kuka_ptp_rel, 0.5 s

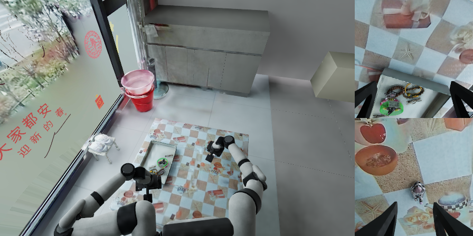R joints -35 30 -28 -68 -59 -39 -73, 542 -238 44, 8 -6 -99, 62 79 0, 44. L joints -24 80 -32 -138 -36 -46 -77, 309 196 148, 2 4 -100, -2 100 4, 89. Camera -87 42 1148, 67 -3 -74, -9 -100 -3

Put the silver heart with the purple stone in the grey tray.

R: PTP_REL {A1 0.52, A2 -3.55, A3 0.89, A4 5.68, A5 -7.76, A6 -3.02, A7 5.65}
R: GRIP(45.8)
